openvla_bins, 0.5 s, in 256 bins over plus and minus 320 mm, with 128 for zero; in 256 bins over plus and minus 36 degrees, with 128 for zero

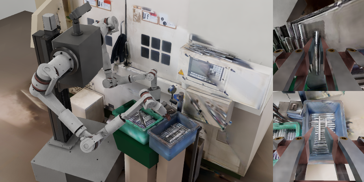R 174 152 1745, 44 44 78, 67 42 -61, 22. L 123 145 2125, 3 85 52, 92 -23 31, 11. Camera 1333, 0 -83 -56

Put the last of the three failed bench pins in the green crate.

128 128 128 128 128 128 70 127 119 123 128 128 130 0
